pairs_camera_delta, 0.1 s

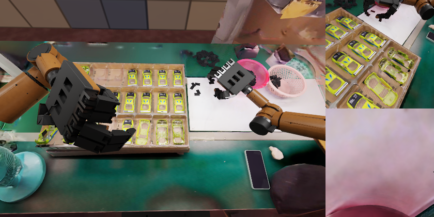R 304 -140 892, -6 17 98, 13 98 -16, 64, tips -96 -73 150, -114 -138 155, -89 -155 152, -37 -90 43, -19 -109 35. L -137 61 429, 47 35 81, 86 3 -51, 67, tips -95 70 152, -115 140 154, -91 159 152, -37 90 43, -19 109 34. Camera 776, 3 -41 -91

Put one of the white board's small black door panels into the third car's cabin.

R: position x=+0 y=+1 z=+7 rotation rx=+0.6 ry=+0.6 rz=-0.7 grip=-1 thumb thumb_x=+0 thumb_y=+0 thumb_z=+0 index index_x=+0 index_y=+0 index_z=+0 middle middle_x=+0 middle_y=+0 middle_z=+0 ring ring_x=+0 ring_y=+0 ring_z=+0 little little_x=+0 little_y=+0 little_z=+0 | L: position x=+0 y=+0 z=+0 rotation rx=-0.1 ry=+0.0 rz=+0.0 grip=-1 thumb thumb_x=+1 thumb_y=+0 thumb_z=+0 index index_x=-1 index_y=+1 index_z=+0 middle middle_x=+0 middle_y=+0 middle_z=+0 ring ring_x=+0 ring_y=+0 ring_z=+0 little little_x=+0 little_y=+0 little_z=+0
